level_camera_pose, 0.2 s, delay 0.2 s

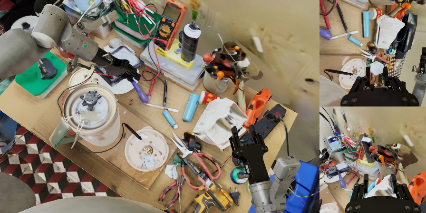R 221 707 249, -17 1 99, 97 19 16, 43. L -78 706 416, 71 69 -12, 66 -72 -23, 23. Camera 937, 0 91 42, 100 0 0
R555677312483501599597519516043 L481677354571569488566428477023

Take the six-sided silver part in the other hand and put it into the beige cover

R538665313468481593592517536042 L492664342583551475546414478012
